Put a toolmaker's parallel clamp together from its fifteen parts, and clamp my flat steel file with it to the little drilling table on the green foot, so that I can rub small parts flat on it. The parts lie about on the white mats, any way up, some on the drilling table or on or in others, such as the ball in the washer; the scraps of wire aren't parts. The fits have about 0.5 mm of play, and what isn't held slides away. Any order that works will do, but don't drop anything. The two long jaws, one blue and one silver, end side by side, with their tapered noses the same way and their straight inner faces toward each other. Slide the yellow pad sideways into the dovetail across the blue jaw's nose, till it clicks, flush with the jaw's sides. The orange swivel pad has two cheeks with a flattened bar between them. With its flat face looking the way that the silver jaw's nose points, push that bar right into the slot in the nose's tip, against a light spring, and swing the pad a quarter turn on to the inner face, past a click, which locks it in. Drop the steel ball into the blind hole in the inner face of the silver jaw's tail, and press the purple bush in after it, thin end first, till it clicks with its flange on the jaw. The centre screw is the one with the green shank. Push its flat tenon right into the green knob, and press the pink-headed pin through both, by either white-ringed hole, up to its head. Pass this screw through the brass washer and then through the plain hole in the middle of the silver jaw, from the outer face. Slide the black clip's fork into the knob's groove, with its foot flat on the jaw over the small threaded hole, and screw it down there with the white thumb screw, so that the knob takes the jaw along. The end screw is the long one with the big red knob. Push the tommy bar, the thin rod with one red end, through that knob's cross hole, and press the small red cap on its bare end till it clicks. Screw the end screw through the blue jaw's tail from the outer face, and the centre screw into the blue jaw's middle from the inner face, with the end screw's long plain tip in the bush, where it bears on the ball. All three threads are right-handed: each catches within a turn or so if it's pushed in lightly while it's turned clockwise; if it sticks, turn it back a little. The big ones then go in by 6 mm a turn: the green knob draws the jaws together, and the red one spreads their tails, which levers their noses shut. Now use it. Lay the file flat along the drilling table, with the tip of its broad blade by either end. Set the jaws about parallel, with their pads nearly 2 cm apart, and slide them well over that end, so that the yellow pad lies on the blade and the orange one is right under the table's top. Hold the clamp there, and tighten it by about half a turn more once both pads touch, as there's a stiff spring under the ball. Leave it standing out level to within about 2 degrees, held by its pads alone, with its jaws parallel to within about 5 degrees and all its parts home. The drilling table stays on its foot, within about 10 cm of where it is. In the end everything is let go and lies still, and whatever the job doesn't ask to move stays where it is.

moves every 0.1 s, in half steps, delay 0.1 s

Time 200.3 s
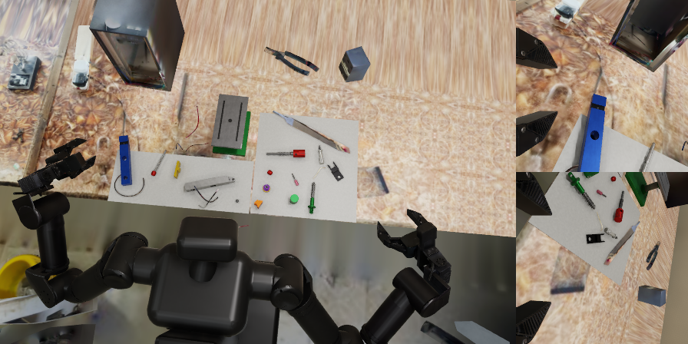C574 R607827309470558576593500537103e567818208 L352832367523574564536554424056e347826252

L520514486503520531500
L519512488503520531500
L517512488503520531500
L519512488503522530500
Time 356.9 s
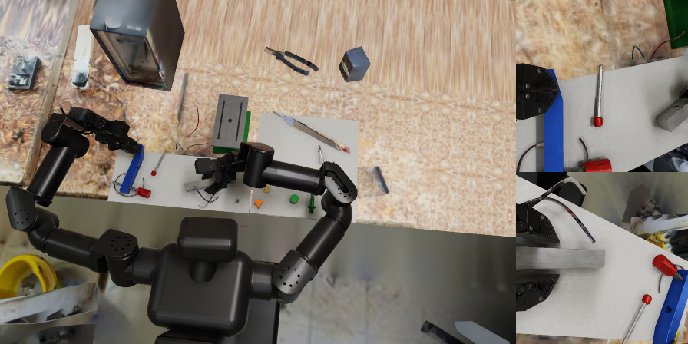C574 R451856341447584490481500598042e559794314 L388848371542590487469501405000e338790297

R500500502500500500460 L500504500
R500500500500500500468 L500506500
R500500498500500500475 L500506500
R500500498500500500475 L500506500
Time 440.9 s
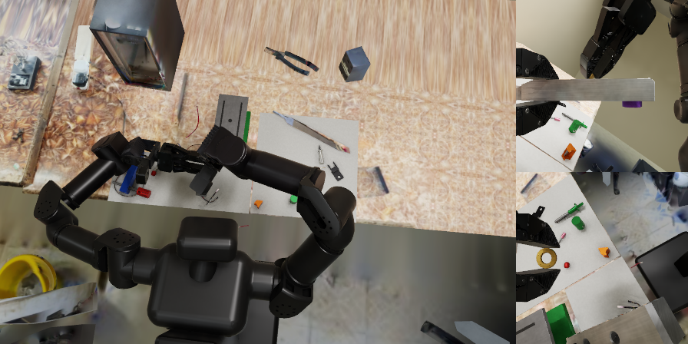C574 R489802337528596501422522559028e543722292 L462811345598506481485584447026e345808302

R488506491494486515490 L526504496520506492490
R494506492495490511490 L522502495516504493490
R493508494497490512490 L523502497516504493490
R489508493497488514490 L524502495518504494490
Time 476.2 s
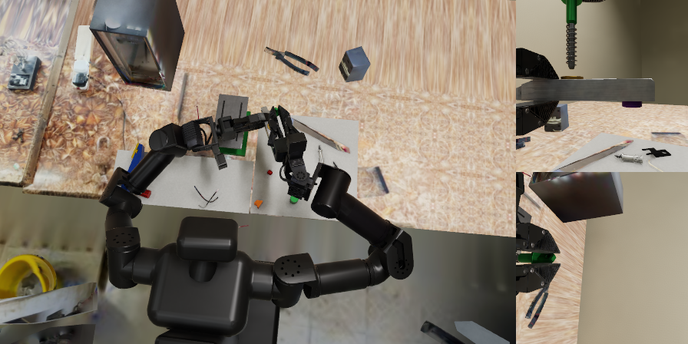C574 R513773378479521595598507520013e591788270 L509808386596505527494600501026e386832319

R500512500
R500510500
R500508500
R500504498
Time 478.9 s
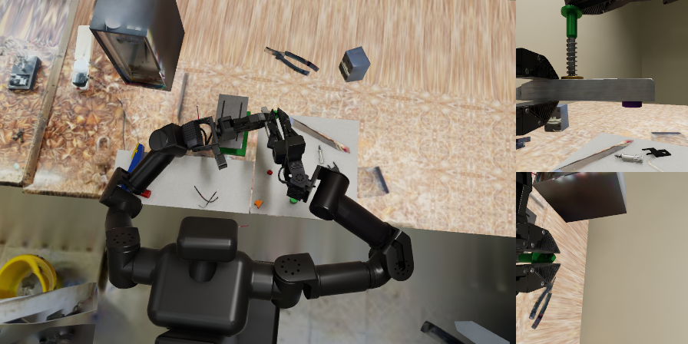C574 R513778378479521595598507520013e592789268 L509808386596505527494600501026e386832319

R500510500
R500512500
R500514500
R500514498
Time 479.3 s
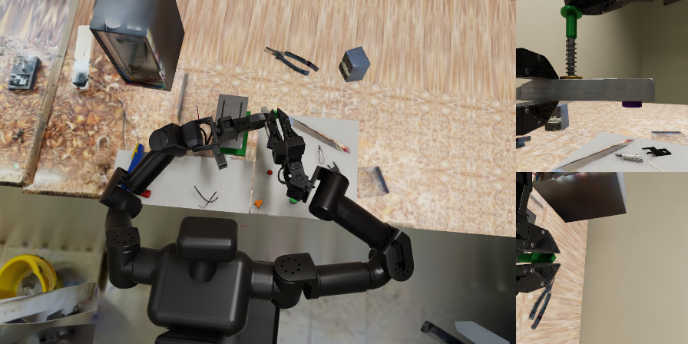C574 R513779379479520596598507520013e592789268 L509809386596506527494600501026e386832319

R500500500500500500490
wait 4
R500506500
R498508498496500501490
R498510498
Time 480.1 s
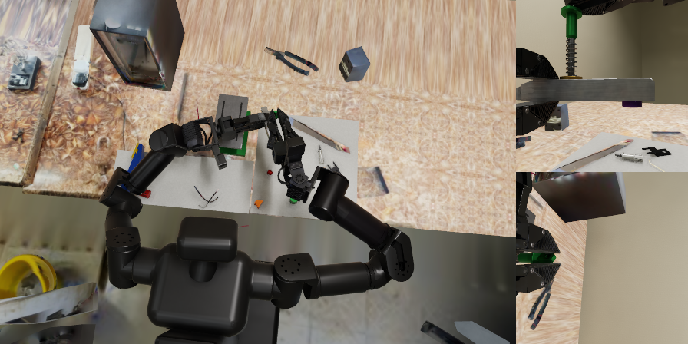C574 R513779379479520596598508520013e591789268 L509809386596506527494600501026e386832319

R498510498496512499490
R498510498496526499490
R494508499496532499490
R494508499496530499490
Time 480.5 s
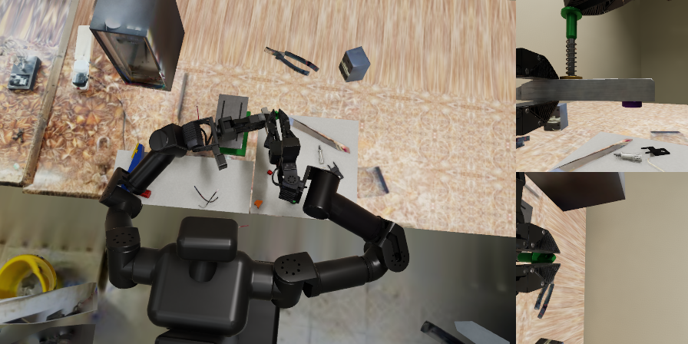C574 R514779378492522597599508506013e589792274 L510809385596506526494600501026e386832319

R490506498498502500490 L498498502
R490506500500474500490 L498498502
R504508499500470500490
R507510497500470498490
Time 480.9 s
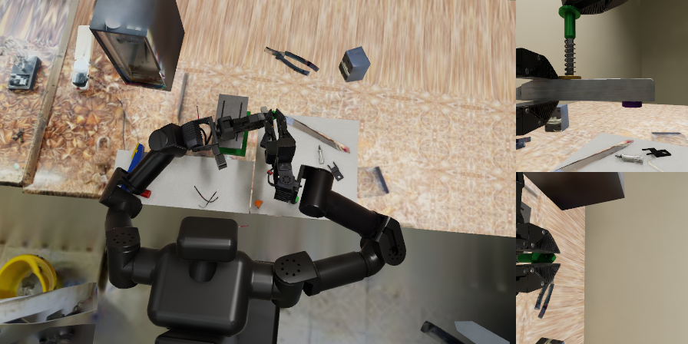C574 R511779378488521597599508510013e589793276 L509808386596505527494600501026e386832319

R507510497500470498490
R507510497500470498490
R506510499500470498490
R506510499500470500490
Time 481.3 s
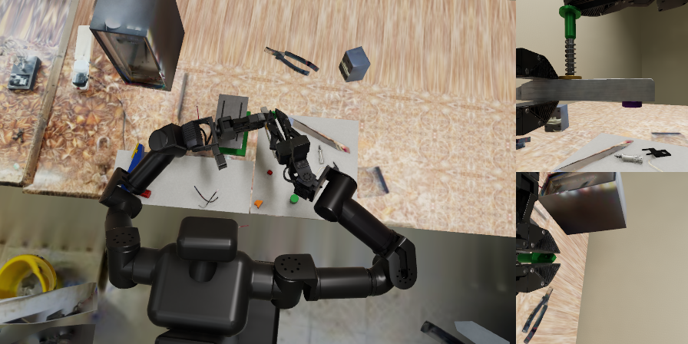C574 R511779378466519592594507534013e593786262 L509808386596505527494600501026e386832319

R508510502498498500490
R510510502494524499490
R498502498496530499490
R498498498498532500490 L499498504
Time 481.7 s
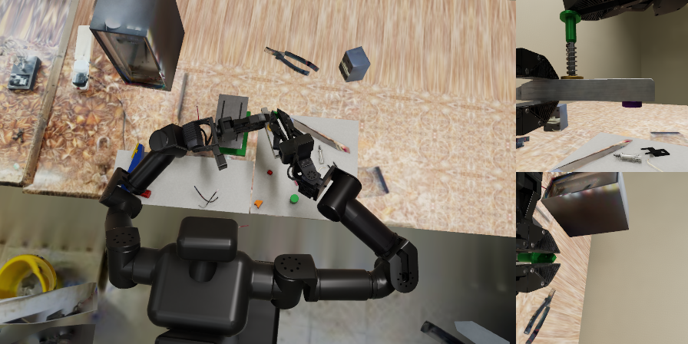C574 R513780378468521592595508531013e593786261 L510808385596505526494600501026e386832319

R496500499500518498490e488536544 L499498504
R494500499e494518519 L497500503
L497502505
R500494500 L499506504
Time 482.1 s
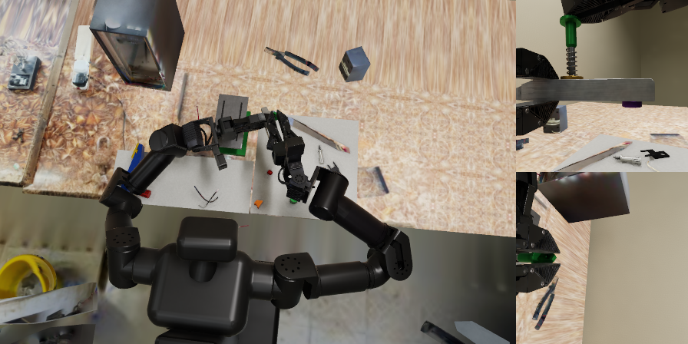C574 R512781378479522595598507520013e591791268 L510808385596505526495600501026e386832319

R500494500 L499506504
R500494500 L499506504
R500494500 L499506504
R500494500 L499506504
R500494500 L497506503
R500496500 L497506503
L499504504
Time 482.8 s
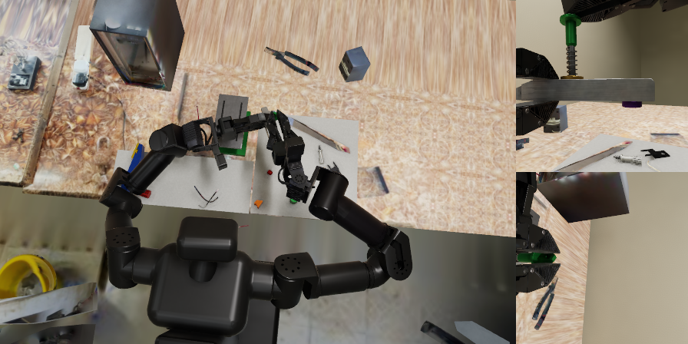C574 R512780378479522595598507520013e591791268 L510808385596505526495600501026e386832319

L499504504
L500504502
L498504502
L498504502
L498504502
L500504502
L500504502
L498504502
L498504502
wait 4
R500504500
R500506500
R500510500
R500512500
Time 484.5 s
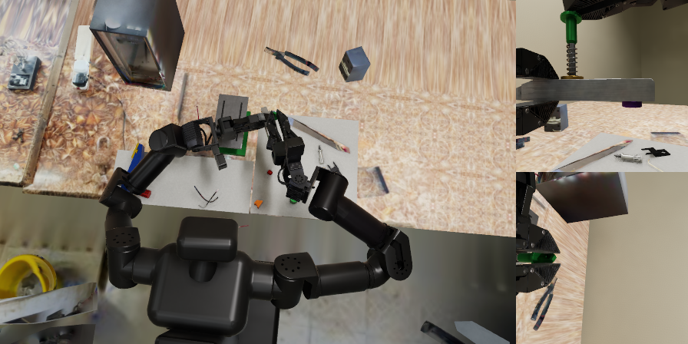C574 R512780378479521595598507520013e591791268 L509808385596505527494600501026e386832319

R500514500
R500514500
R500514500
R500516500
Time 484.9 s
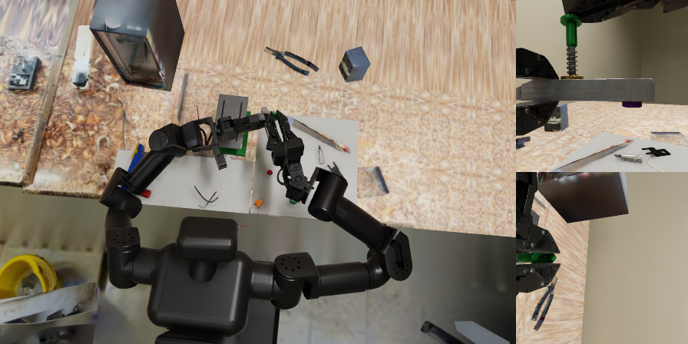C574 R512781378479521595598507520013e591792268 L509808385596505527494600501026e386832319

R500516500
R500516500
R500512500
R500514500
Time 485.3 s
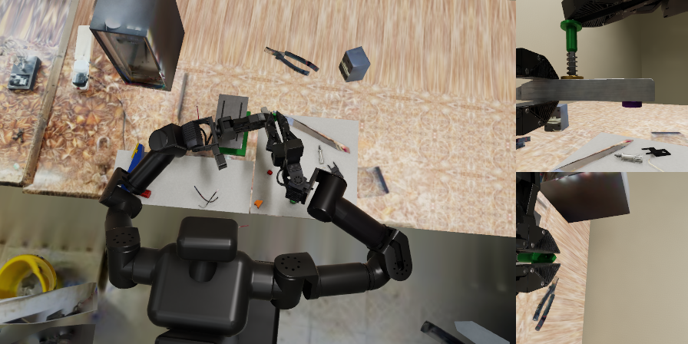C574 R512783378479521595598507520013e591792267 L509808386596505527494600501026e386832319

R500514500
R500516500
R500516500
R500514498
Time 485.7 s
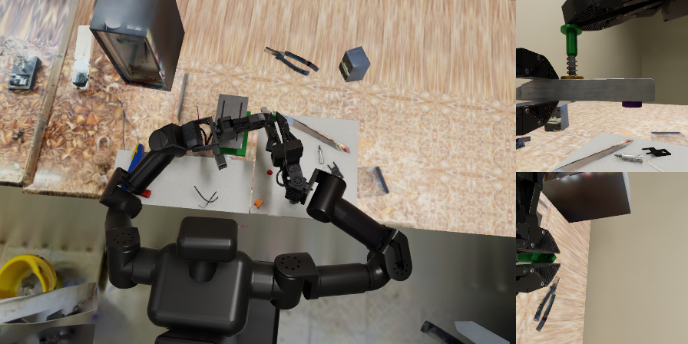C574 R512784378479521596598507520013e591792267 L509808386596505527494600501026e386832319

R500516498
R500516500
R500520500
R500522500
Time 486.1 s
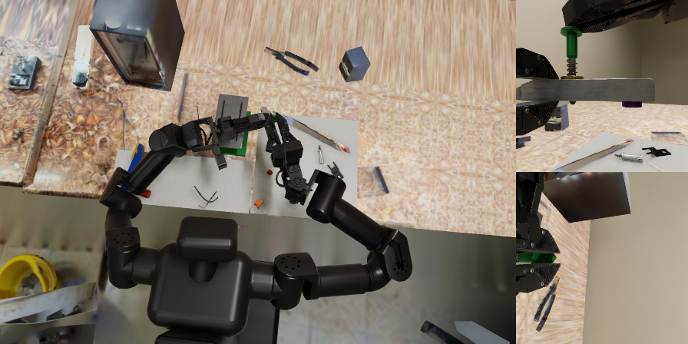C574 R512785378479520596598507520013e591793266 L509808386596506527494600501026e386832319

R500520500
R500518500
R500522498
R500520498
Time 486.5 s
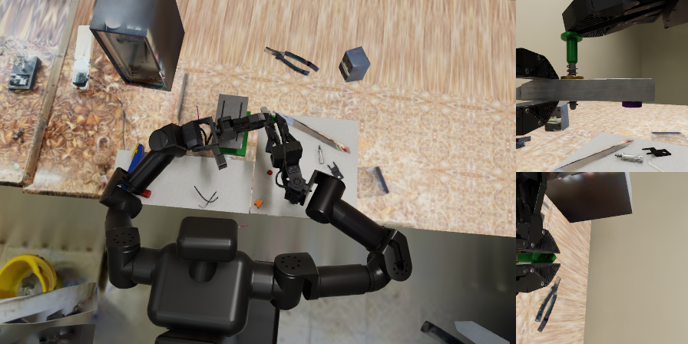C574 R511787378479521596598507520013e591793266 L509808386596505527494600501026e386832319

R500516500
R500514500
R500514500
R500516500
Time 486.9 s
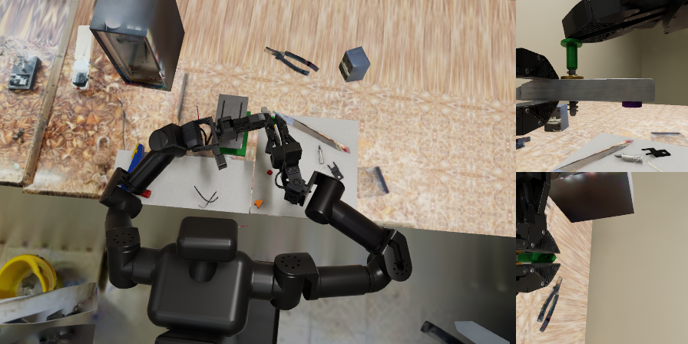C574 R511789378479521596598507520013e591793265 L509808386596505527494600501026e386832319

R500518500
R500516500
R500518500
R500520500
